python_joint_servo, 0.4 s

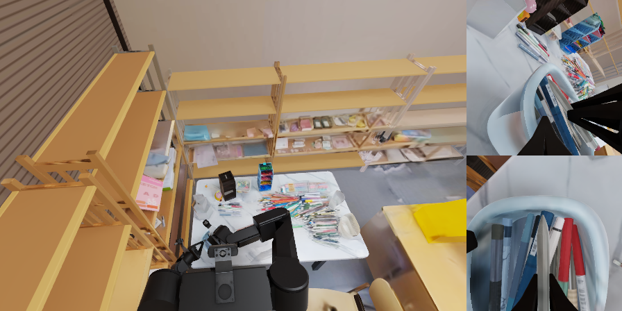R joints -57 12 100 -116 -53 -61 69, 307 61 129, 26 26 -93, 71 -70 0, 10. L joints -26 -4 4 120 60 -4 -44, 288 135 127, 76 -57 -32, -11 -59 80, 0. Camera -125 -39 1252, 67 -2 -74, -7 -100 -3
right.servo_j([-0.992, 0.202, 1.740, -2.018, -0.932, -1.063, 1.206])
right.gripper.move(0.010)
left.servo_j([-0.448, -0.075, 0.076, 2.090, 1.047, -0.065, -0.772])
left.gripper.move(0.000)

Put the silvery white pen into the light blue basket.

right.servo_j([-0.999, 0.208, 1.731, -2.022, -0.932, -1.058, 1.211])
right.gripper.move(0.025)
